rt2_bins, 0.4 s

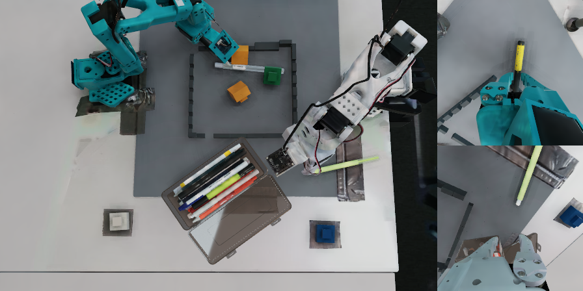R -156 -116 83, -22 18 -96, -84 -53 9, 26. L 83 86 22, -1 0 -100, 80 -60 -1, 10. Camera -255 -14 863, 15 5 -99, 6 -100 -4

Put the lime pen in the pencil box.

0 134 93 127 113 129 117 199 128 128 137 136 133 125 255
